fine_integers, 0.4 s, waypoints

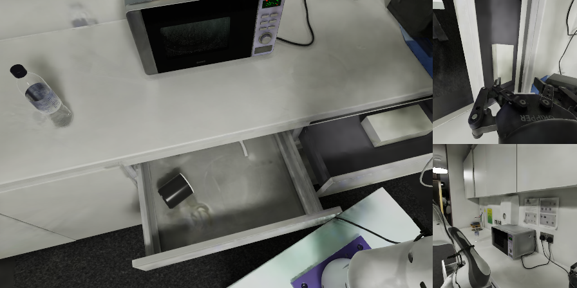R 208 -503 421, 61 -18 -77, 75 -21 63, 88. Camera 170 305 1118, 40 -23 -89, -50 -86 -1
20761,-50342,42067,20224,15338,5362,8780

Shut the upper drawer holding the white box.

20588,-48854,41780,20524,15306,5248,8776
